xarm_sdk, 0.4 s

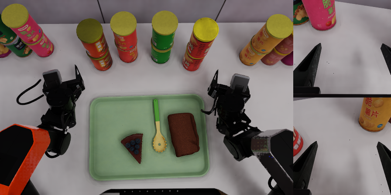R 412 -252 61, 91 -25 -32, -27 -96 1, 82. L 435 285 61, 92 23 -32, 24 -97 -1, 84. Camera 159 18 845, 24 0 -97, -1 -100 0
right.set_servo_cartesian([411.9, -252.5, 60.9, 178.7, -71.6, -14.1])
right.set_gripper_position(754)
left.set_servo_cartesian([435.1, 284.9, 61.3, -177.6, -71.3, 11.7])
left.set_gripper_position(771)

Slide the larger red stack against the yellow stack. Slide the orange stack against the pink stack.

right.set_servo_cartesian([400.0, -190.8, 66.1, 180.8, -72.3, -7.3])
right.set_gripper_position(762)
left.set_servo_cartesian([411.8, 222.5, 65.4, -178.8, -72.0, 3.9])
left.set_gripper_position(782)
